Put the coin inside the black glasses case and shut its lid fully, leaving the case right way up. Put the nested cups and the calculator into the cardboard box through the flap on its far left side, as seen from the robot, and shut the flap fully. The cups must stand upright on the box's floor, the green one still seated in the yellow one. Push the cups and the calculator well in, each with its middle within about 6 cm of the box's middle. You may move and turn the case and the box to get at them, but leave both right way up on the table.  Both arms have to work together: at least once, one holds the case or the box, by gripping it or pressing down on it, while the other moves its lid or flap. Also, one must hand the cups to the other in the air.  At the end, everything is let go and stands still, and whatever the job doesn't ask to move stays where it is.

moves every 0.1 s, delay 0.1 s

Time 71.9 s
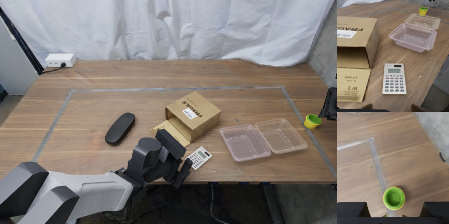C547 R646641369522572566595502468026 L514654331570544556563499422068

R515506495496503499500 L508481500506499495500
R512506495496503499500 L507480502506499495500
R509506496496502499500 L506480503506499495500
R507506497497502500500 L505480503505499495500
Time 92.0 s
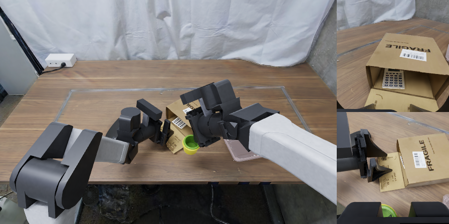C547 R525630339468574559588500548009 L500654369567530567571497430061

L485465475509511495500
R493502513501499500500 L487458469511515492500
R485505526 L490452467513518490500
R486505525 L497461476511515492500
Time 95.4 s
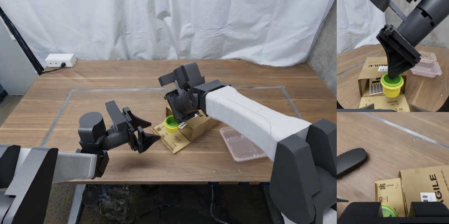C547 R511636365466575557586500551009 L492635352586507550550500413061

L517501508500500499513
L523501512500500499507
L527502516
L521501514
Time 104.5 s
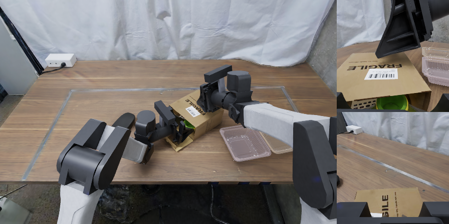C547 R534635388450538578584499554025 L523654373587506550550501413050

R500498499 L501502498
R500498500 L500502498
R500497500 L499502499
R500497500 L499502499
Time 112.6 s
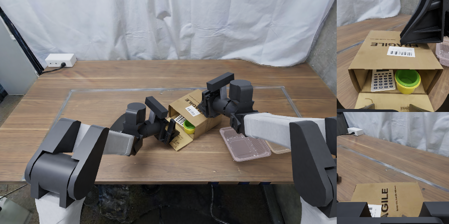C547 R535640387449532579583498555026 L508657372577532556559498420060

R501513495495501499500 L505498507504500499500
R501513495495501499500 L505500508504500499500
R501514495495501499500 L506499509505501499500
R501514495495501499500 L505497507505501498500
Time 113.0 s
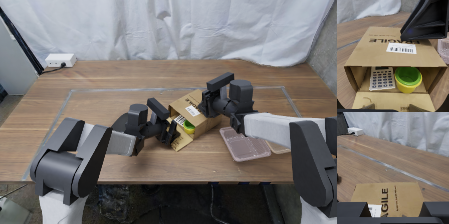C547 R536640387449532579583498555026 L509659373576533556560497420060

R501514495494501499500 L504495506505501498500
R501513495494501499500 L504496504504501499500
R500513495495500499500 L504495504504501499500
R501513495495501499500 L503495504504501499500
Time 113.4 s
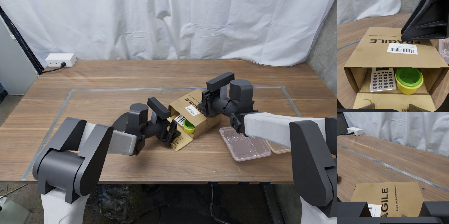C547 R536640387449532580584498555026 L509659374576532556560498420060

R501513495495501499500 L503496503504501499500
R501513495495501499500 L503495503504500499500
R501513495495500499500 L502496502503500499500
R500513495495500499500 L501496502
R500513495495501499500 L500497502
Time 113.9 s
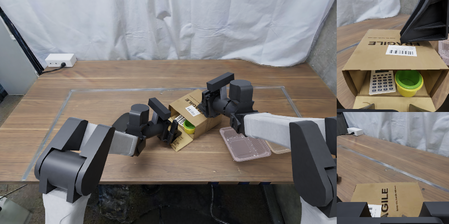C547 R536640387449532580584498555026 L510659374577530556559499419060

R501513495495501499500 L499498501
R501513495495500499500
R501513495495501499500
R500513495495500499500
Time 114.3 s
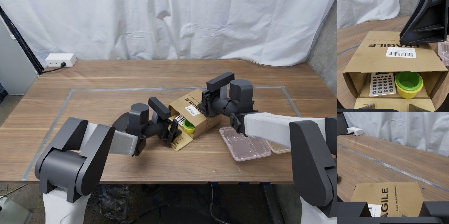C547 R536640387449532580584498555026 L511658374577529557559500419060

R501513495495501499500 L501501502
R501513495495501499500 L504502504
R501513495495500499500 L507503506
R501513495495501499500 L509504507
R500513495495500499500 L511503506
R501513495495500499500 L511502506
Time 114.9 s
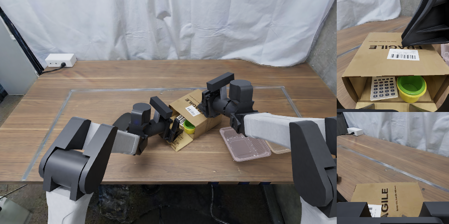C547 R536640387449532580584498555026 L512659376577529557559501419060

R500513495495500499500 L510502506
R501513495495501499500 L510503506
R501513495495501499500 L509505505497499500500
R501513495495500499500 L509507504496499500500
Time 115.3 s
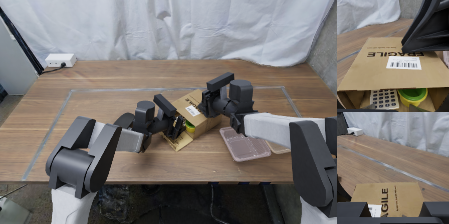C547 R536640387449532580584498555026 L515657379577527558559503419060

R500513495495500499500 L509508503495500500500
R501513495495501499500 L510508503495500500500
R501513495495501499500 L506507501495500501500
R501513495495501499500 L504507498495499501500
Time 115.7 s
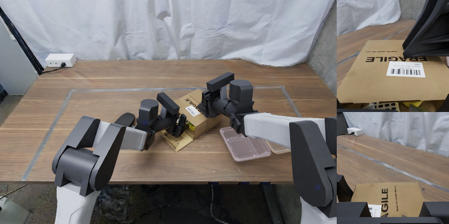C547 R536640387449532580584498555026 L518658382577526558559503419060

R501513495495501499500 L498504495495499501500
R501513495495500499500 L493499494495499501500
R500513495495500499500 L489494491496499500500
R501513495495501499500 L486489488496499500500
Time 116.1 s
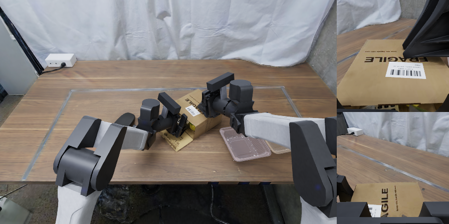C547 R536640387449532580584498555026 L518658382577527558559503420060

R501513495495501499500 L484482484497500500500
R500513495495500499500 L480476484
R501513495495500499500 L473474481
R500513495495500499500 L468475477
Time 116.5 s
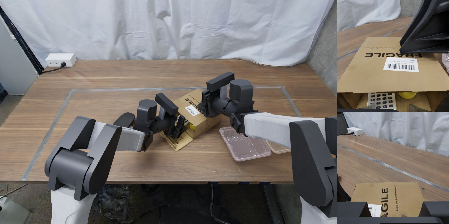C547 R536640387449532580584498555026 L514655377576529558560501420060

R501513495495501499500 L464481472
R500513495495501499500 L463486469
R501513495495501499500 L474489477
R501513495495500499500 L475489477501503500500
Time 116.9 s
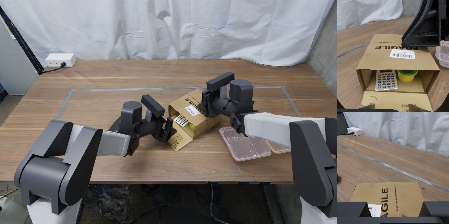C547 R536640387449532580584498555026 L504653370575531558562499421060

R501513495495501499500 L474489476503503499500
R500513495495500499500 L476489476503503499500
R500513495495500499500 L479494480508503494500
R501513495495501499500 L486498484512503489500
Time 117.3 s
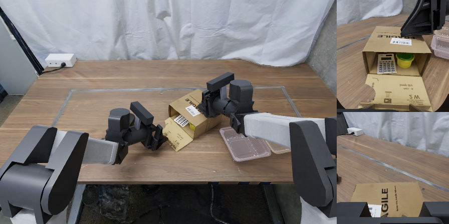C547 R536640387449532580584498555026 L496655364575532558562498421060

R501513495495501499500 L492498486512503489500
R501513495495501499500 L499502492510503490500
R501513495495500499500 L504501498508503492500
R501513495495501499500 L505499500507503493500
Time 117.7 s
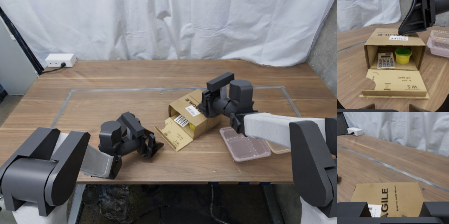C547 R536640387449532580584498555026 L493658360578521559561500421060

R501513495495501499500 L505501499504502495500
R500513495495500499500 L505502498502502497500
R501513495495500499500 L505503498501502498500
R501513495495501499500 L504505499
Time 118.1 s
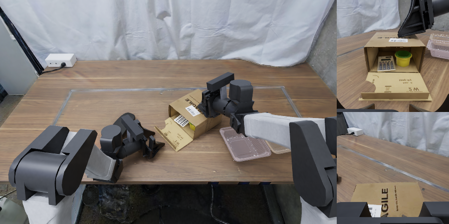C547 R536640387449532580584498555026 L494659362579515560560502420060

R500513495495500499500 L505507499
R501513495495500499500 L506507500
R500513495495500499500 L506504501
R500513495495500499500 L505502500
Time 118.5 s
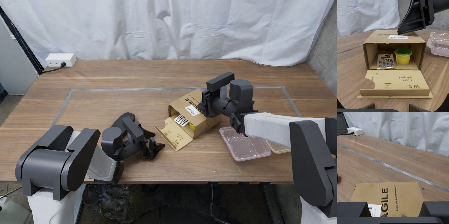C547 R536640387449532580584498555026 L494661362579514560560502420060

R501513495495501499500 L504502498
R501513495495501499500 L503502498
R500513495495500499500 L503502498
R501513495495500499500 L503502498
R501513495495501499500 L503502498
R501513495495501499500 L502502498
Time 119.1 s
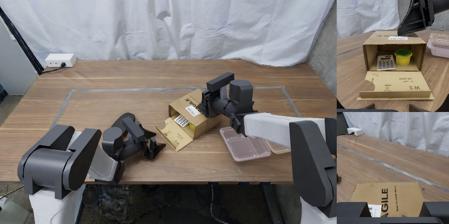C547 R536640387449532580584498555026 L495661362579513560560502420060

R501513495495500499500 L502502498
R501513495495500499500 L501502499
R501513495495501499500 L501502499
R500513495495501499500 L501502499
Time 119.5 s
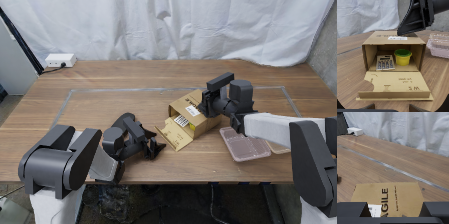C547 R536640387449532580584498555026 L495661362579513559560501420060

R500513495495500499500 L501501498
R501513495495501499500 L500501498
R501513495495501499500 L500501498
R500513495495500499500 L500501498
R501513495495500499500 L500502498
R501513495495501499500 L500501498
R501513495495501499500 L500501498
R501513495495500499500
R500513495495500499500
R501513495494501499500 L500501499
R501513495495501499500
R500513495495500499500
R500513495495500499500
R500513495495500499500
R501513495495501499500 L503502500
R501513495495501499500 L506503502
R501513495495500499500 L509503505
R500513495495500499500 L511502507
R501513495495501499500 L511502509
R501513495495501499500 L509502510
R500513495495500499500 L504496511500497500500
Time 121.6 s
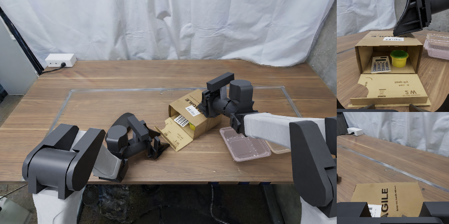C547 R536640387449532580584497555026 L499661362581514557557500418060

R500513494494500499500 L504489510500496499500
R499513494494500499500 L504483509501496499500
R499513494494499499500 L504477509501496499500
R499513494494499499500 L506471510502497499500
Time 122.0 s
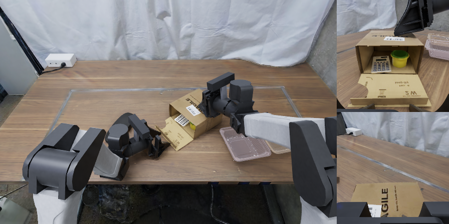C547 R536640387450532580584497554026 L499661363581516557558499419060

R500513494494499499500 L507465511503497499500
R499513493494499499500 L508460514505498499500
R499513493494499499500 L509455515507498498500
R498513493494499499500 L511453517508498498500
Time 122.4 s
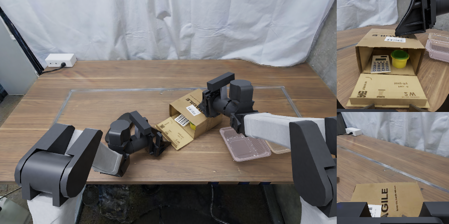C547 R536640387450532580584497554026 L500659363580520557559496419060

R498513493494499499500 L512452518509498497500
R498513493494499499500 L513452518509498497500
R498513492494499499500 L513453518509498497500
R497513492494498500500 L510461515508498498500
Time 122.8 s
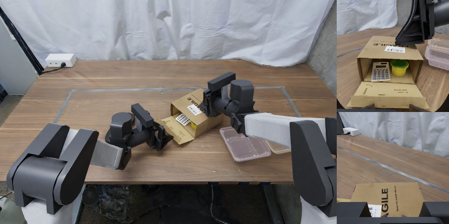C547 R538640388452532581585496552026 L502652365580519557558496419060

R497514492494498500500 L507469512508498498500
R496513492494498500500 L503477509506497498500
R496513492494498500500 L500482508505497499500
R496513492494498500500 L500482508505497499500
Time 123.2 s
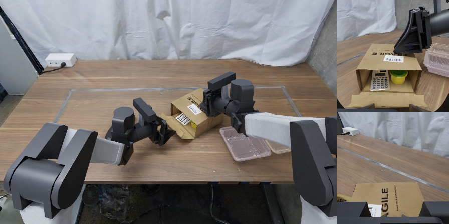C547 R538640388452532582585496552026 L504648367581517556558498418060

R496513492494498500500 L500482508505497499500
R496513492494498500500 L500482508505497498500
R496513492494498500500 L500483508505497498500
R496513492494498500500 L498486507505498499500
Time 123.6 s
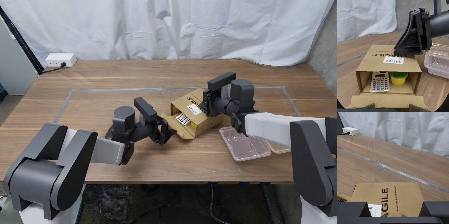C547 R538640388452532582585496552026 L505647367580517557558498419060

R496513492494498500500 L497489506504498499500
R496513492494498500500 L498493504503499499500
R496513492494498500500 L498496503
R496513492494498500500 L498498502
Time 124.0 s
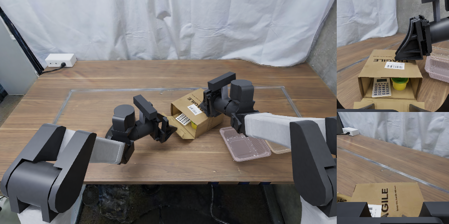C547 R538640388452532582585496552026 L505644368580515558559499419060

R496513492494498500500 L498500501
R496513492494498500500
R496513492494498500500
R496513492494498500500 L500502500
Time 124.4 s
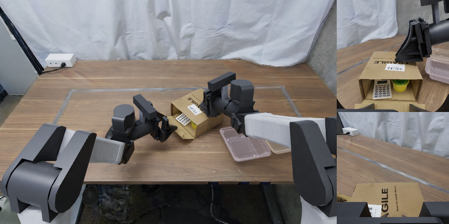C547 R538640388452532582585496552026 L505643368580513558559500419060

R496513492494498500500 L500502499
R496513492494498500500 L500502500
R496513492494498500500 L500502500
R496513492494498500500 L500502500
R496513492494498500500 L500502500
R496513492494498500500 L500502500
R496513492494498500500 L500503500
R496513492494498500500 L500503499
R496513492494498500500 L492501497
R496513492494498500500 L485499494
R496513492494498500500 L480497491500501501500
R496513492494498500500 L478495487
R497513492494498500500 L486497487499503501500
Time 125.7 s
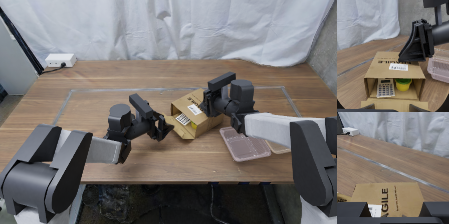C547 R538640388452532582585496552026 L502642369579513560560500420060

R497513492494498500500 L494501488499504501500
R496513492494498500500 L499517489498504501500
R496513492494498500500 L499532489498503502500
R496513492494498500500 L498543490498502502500
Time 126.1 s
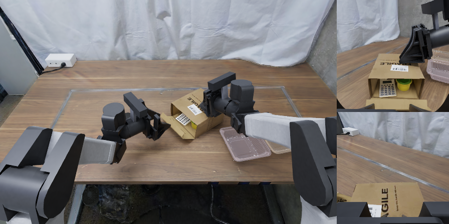C547 R538640388452532582585496552026 L499640368580511559560501420060

R496513492494498500500 L498551492498502502500
R496513492494498500500 L498554493498502502500
R496513492494498500500 L498549494
R497513492494498500500 L498532494
